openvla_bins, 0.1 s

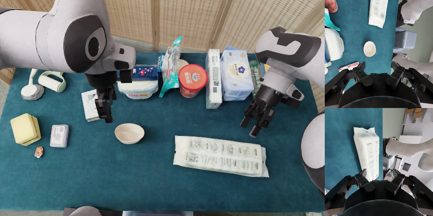R 294 75 700, -41 87 25, -6 25 -97, 85. L -149 2 592, 0 69 73, 4 73 -69, 85. Camera 832, 1 -36 -93

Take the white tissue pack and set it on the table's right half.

127 128 128 128 128 128 255 128 128 128 128 128 128 255
